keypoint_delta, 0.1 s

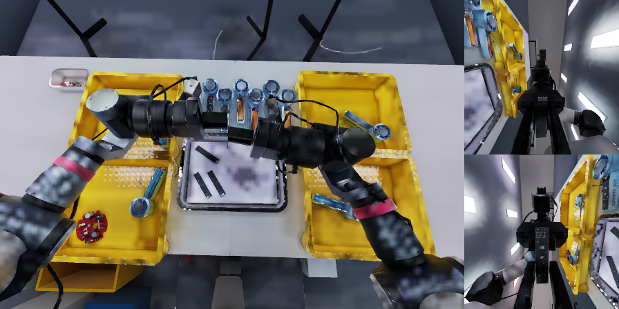R -3 391 163, -98 0 19, 0 100 0, 19. L -19 391 198, 100 1 -2, 1 -100 0, 19. Camera 622, 0 96 28, 100 0 0

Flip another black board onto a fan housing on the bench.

R501500499500518500500481500 L501500500499486500500510500
